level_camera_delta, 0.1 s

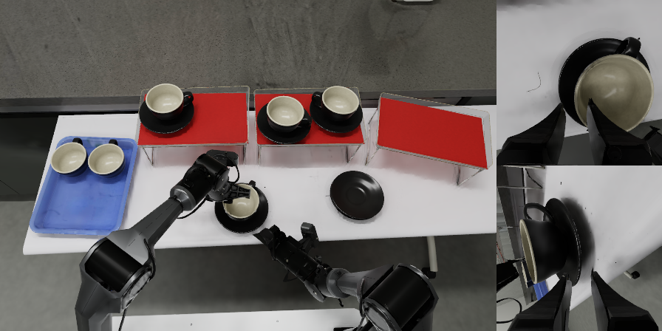R 77 888 272, -54 53 65, 33 85 -41, 21. L -43 829 360, 8 98 16, 99 -6 -15, 22. Camera 936, 3 88 48, 100 -3 0

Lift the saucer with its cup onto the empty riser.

R500500500500500500501 L501497499500500500501
